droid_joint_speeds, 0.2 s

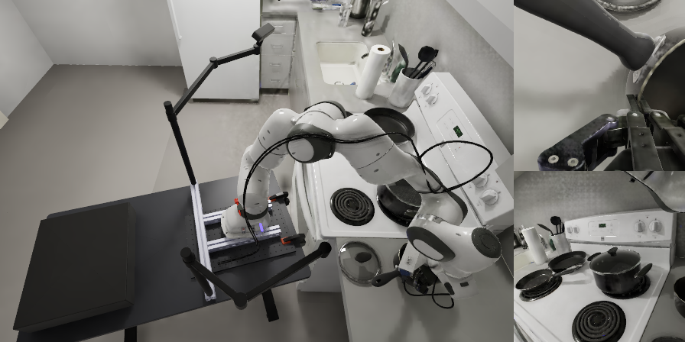R joints -20 19 -30 -107 14 124 -7, 429 -451 92, 2 1 -100, 76 65 3, 5. Camera -135 -554 1004, 15 58 -80, 97 -25 0

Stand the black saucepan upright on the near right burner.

[-0.03, 0.00, 0.03, 0.00, 0.02, 0.02, 0.00, 1.00]
